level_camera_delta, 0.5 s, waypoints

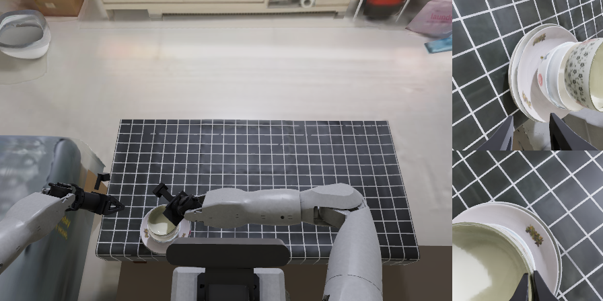R -213 1151 353, -46 85 26, 59 7 80, 4. L -395 1132 352, 64 76 6, 73 -59 -34, 28. Camera 1307, -1 89 45, 100 2 0

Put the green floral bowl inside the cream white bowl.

R495517496499499500496 L498499501501500502501
